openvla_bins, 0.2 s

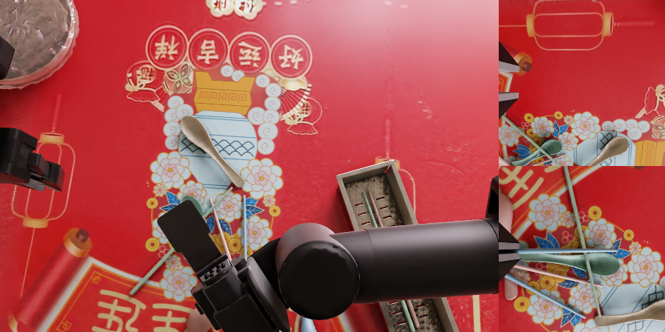R -40 163 762, -15 6 99, 82 -55 16, 4. L -272 18 714, 25 30 92, 96 0 -26, 21. Camera 851, 0 -29 -96

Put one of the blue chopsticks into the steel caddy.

138 126 124 128 128 128 0 128 128 128 128 128 128 53
